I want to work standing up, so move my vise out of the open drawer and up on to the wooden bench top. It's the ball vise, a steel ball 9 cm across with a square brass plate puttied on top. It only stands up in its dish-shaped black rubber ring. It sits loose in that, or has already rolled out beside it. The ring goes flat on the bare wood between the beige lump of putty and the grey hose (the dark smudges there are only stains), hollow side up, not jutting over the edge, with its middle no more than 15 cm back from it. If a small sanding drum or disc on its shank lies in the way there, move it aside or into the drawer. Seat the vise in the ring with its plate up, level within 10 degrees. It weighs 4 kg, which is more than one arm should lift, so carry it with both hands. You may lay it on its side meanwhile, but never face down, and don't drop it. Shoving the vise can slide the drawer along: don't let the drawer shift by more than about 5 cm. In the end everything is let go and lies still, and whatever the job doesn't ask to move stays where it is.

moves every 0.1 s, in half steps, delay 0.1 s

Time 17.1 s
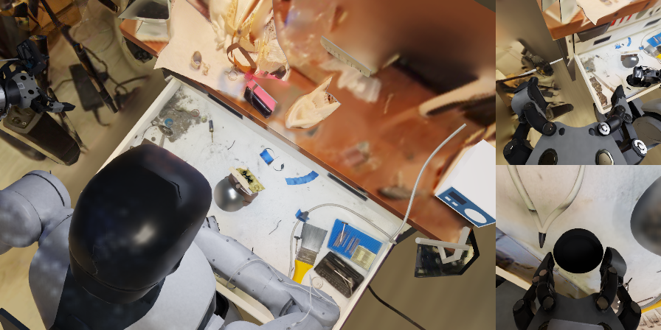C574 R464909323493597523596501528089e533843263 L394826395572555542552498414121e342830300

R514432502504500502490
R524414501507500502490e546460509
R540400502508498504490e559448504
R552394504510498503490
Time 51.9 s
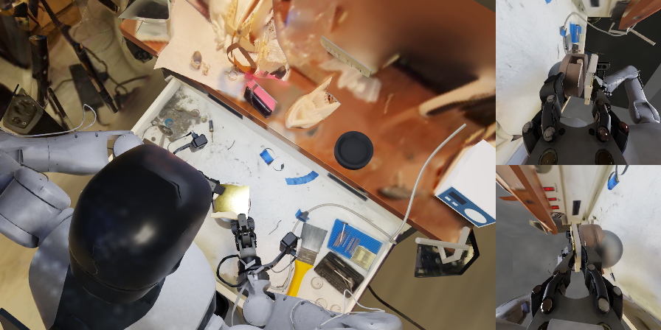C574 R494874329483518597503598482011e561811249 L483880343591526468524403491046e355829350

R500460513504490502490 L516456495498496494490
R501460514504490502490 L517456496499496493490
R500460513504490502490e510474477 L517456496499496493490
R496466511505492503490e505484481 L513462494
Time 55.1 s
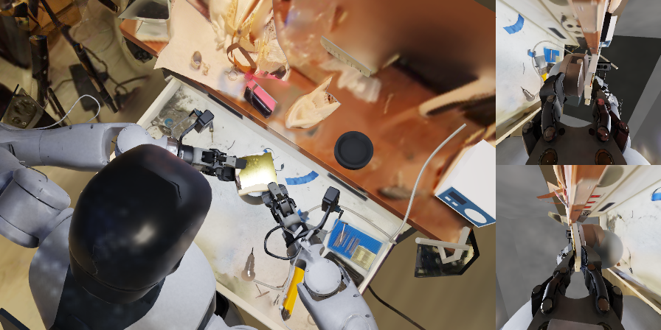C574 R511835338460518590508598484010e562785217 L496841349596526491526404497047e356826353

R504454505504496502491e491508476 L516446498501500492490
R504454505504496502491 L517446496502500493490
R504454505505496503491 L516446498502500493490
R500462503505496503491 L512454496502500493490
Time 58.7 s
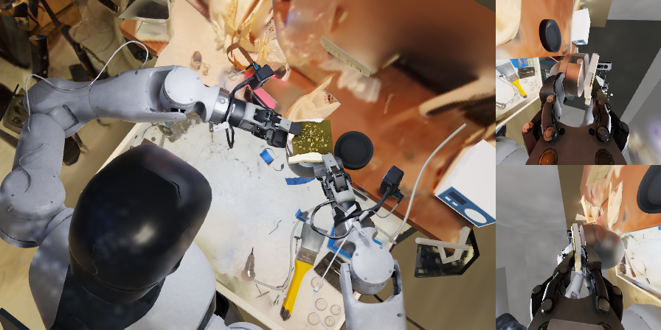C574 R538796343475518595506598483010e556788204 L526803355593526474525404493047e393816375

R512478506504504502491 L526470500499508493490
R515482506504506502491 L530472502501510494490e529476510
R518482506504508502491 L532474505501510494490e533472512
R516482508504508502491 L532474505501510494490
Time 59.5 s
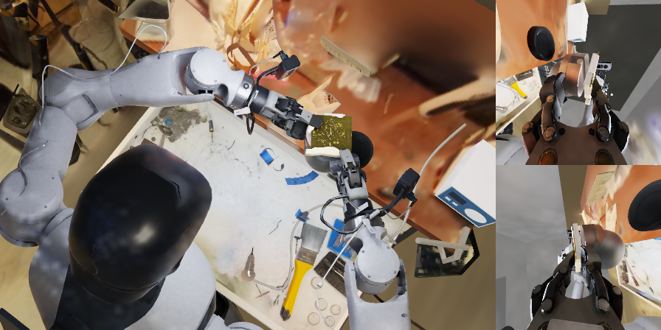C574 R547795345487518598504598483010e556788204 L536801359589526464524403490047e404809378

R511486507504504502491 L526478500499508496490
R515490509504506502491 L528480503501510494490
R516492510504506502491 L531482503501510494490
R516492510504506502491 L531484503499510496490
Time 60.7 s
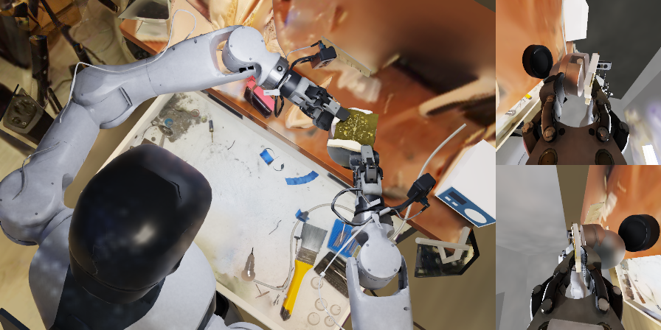C574 R558798348503518598501598482010e557786207 L550805363583525450521403486047e422802375

R505490509506502501492e503506508 L519482498500506497490
R505490509 L517482496499506496490
R503490508504502502492 L516480495499506496490
R501490507 L513482494499506496490
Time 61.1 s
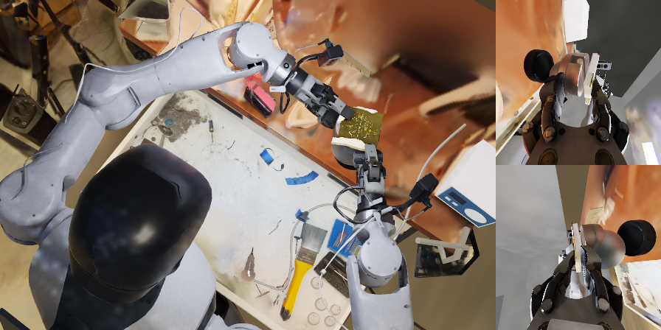C574 R560799349505517598500598483010e557786207 L552806364581525448521403486047e426800374

R501486507506502501492 L515478496499506496490
R501486507 L513478494
R501486507 L513478494
R499486508504500499492 L512478496
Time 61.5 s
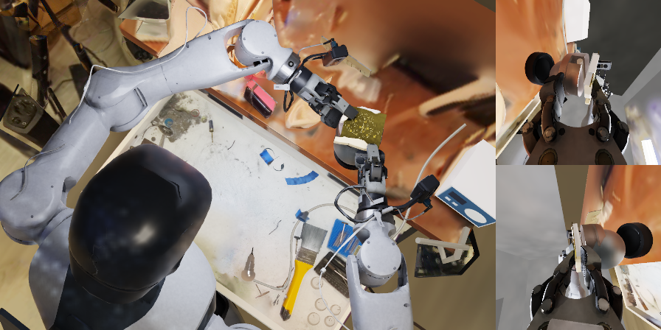C574 R562800349507517598499598483010e558786208 L554807365580525446521403485047e429799373

R499486508 L512478496499504496490
R498486507506500501492 L511478494499506496490
R499488506 L512480493
R501488507506500501492 L513480494
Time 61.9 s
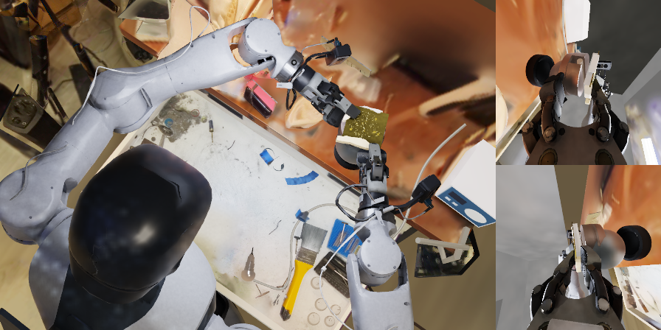C574 R563801350508517598499599483010e558786209 L555807365579525444520403485047e432797371

R499488508506502501492 L513480494499504496490
R499486508 L512478496
R498486507 L511478494
R498486507 L511478494498504497490
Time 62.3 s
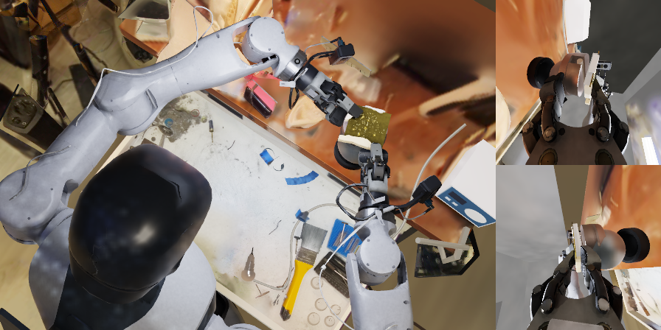C574 R564801350510517598499599483010e558786209 L557808366579525444520403484047e435796370

R497486505 L509478493
R495484507 L507476492
R494484505 L505476491
R494484505 L504476492
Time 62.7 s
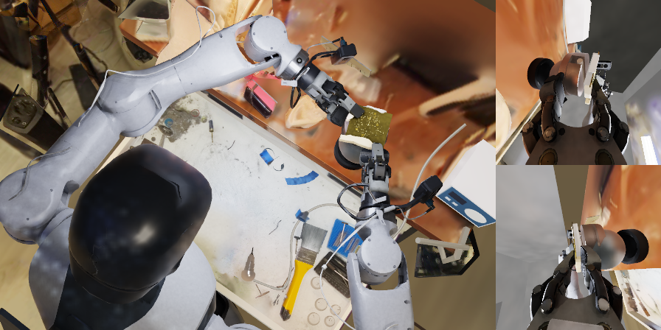C574 R565802350510517598499599483010e558786209 L557808366578526443520403484047e437796369

R494484505 L504476492
R494484505 L505476491
R494484505 L505476491
R494484505 L504476492
R494484505 L504476492
R494484505 L505476491
R494484505 L505476491
R494484505 L504476492
R494484505 L504476492
R492492506 L504484492
R491500507 L502492493
R491506507 L501498494
R491506507 L501498494500502497490
R491502507 L502494493
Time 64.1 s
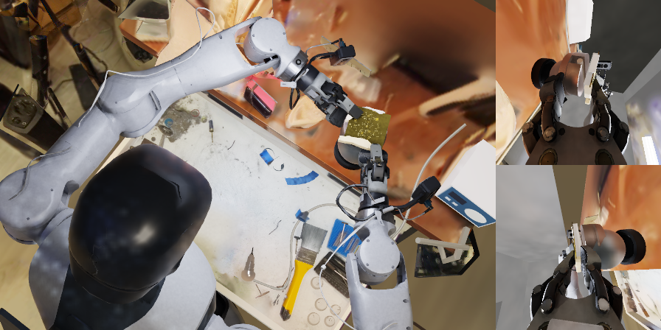C574 R564805351510516598499599484010e559786210 L557811367578526443520403483047e436797369

R491500507506500501492 L502492493
R491496507 L502490493
R492496506 L502490493
R494494505 L502488493
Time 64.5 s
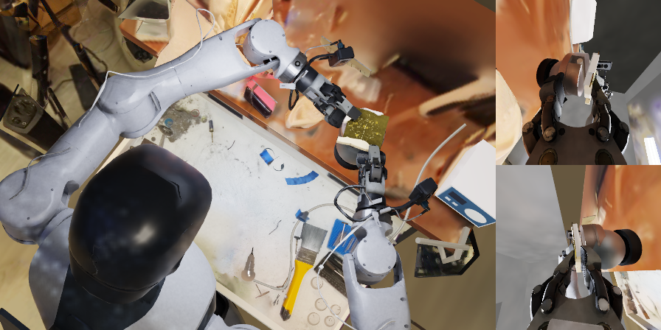C574 R564807351511516598499599484010e559786210 L556813367578527443520404483047e436797369

R495494504 L502490493
R495492504 L503488495498500497490
R495492504503498500492 L503488495
R497492502 L502488496
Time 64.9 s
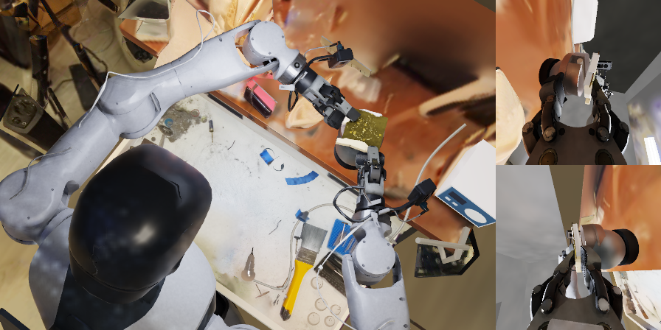C574 R564808351511516598499599484010e559786210 L556815367578527443520404483047e436798369

R497494502 L503492498
R497496502 L503494498497500500490
R498498501 L503496498
R498500501 L503500498
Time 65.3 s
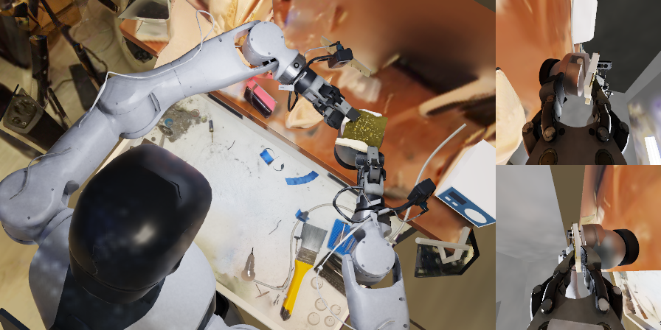C574 R564808351511515598499599485010e559786210 L556815367578526443520404483047e436798369

R498502501501500502492 L502502499
R500504500 L502504499
R500508500 L502508499
R500508500 L502508499
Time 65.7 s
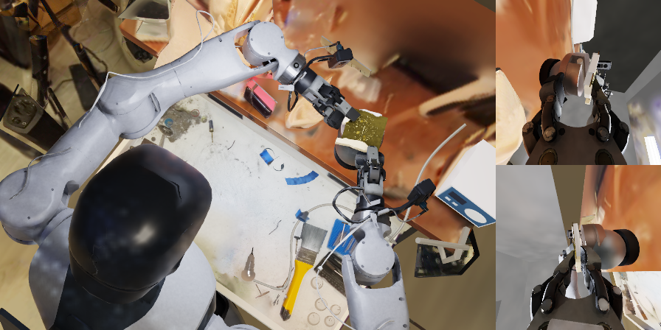C574 R563808351511514598500599485009e559786210 L556815367578525443519403483047e436798369

R500506500 L502506499
R500506500 L502506499
R500508500 L502506499
R500506500 L502506499
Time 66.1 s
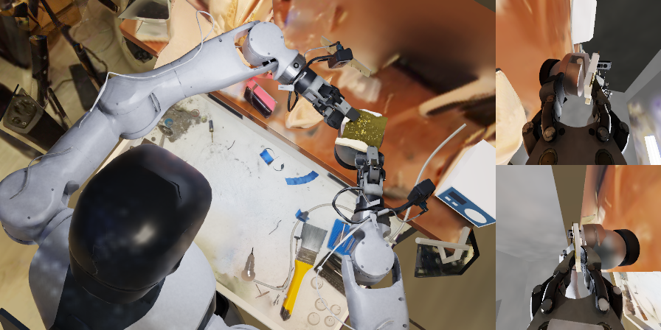C574 R563808351511514598500599486009e559786210 L556815367578525443519403483047e436798368

R500506500 L502506499
R500506500 L502506499
R500506500 L502506499
R500506500 L502506499
R500504500 L502506499
R500504500 L502506499
R500506500 L502506499
R500506500 L502506499
R500504500 L500506497
R500504500 L500506497
R500506500497500500522 L502506499500500503520
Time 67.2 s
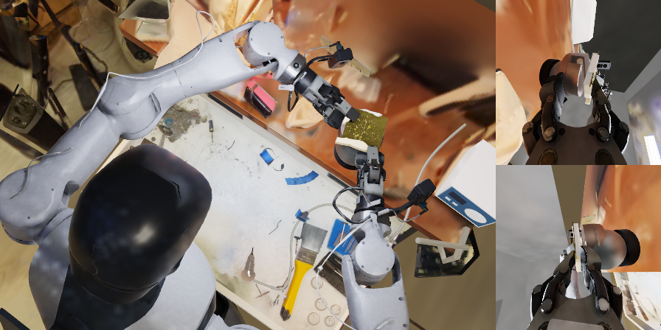C574 R564808351511514598499599486009e559786211 L556815367578525443519403483047e436798368

R500506500497500500522 L502506499500500503520
R502504499497500500517 L502506499498500504517
R503504498 L499514511499496506500
R503506498 L499514511
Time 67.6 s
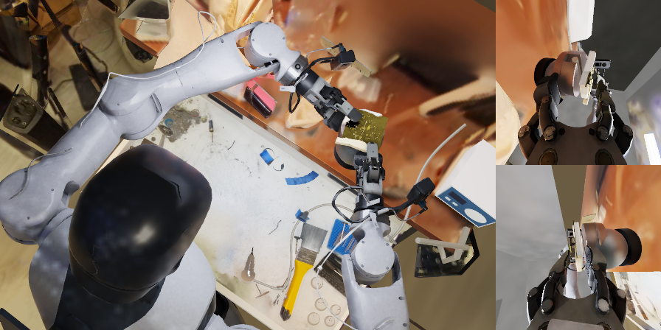C574 R563808351510514598500599486028e559786211 L557814365577525442518403483065e437798368

R503506498 L497512510
R503506498 L498510507
R503502488 L490502513502498506500
R501498476 L481494518506498508500
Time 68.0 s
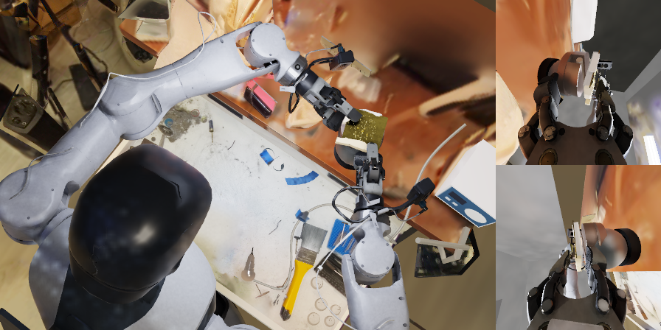C574 R563810350510516598499599484029e558787209 L556816366577527443521404483065e436798369

R499488470 L478486520509500508500
R499484470 L478486517509500508500
R499484473 L478486517507500509500
R498484476 L480488516507500509500
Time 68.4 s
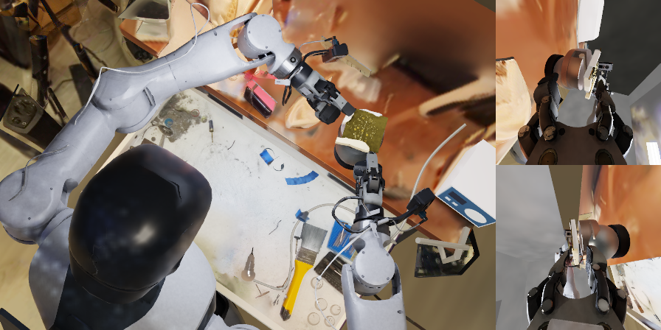C574 R563809345510517598499599483029e556789205 L552814369576534444527406479065e433796371

R500486484 L487492510507500505500
R501480492 L491484507
R501472494 L489478509
R501466494 L487470510
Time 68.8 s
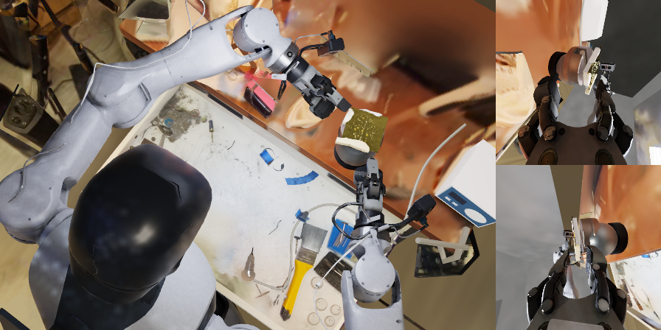C574 R562807342510517598499599483029e554791201 L549811372574539445530408476065e431793373

R501466494 L489468509
R501468494 L489466509
R499468496 L487466510
R499466496 L487466510
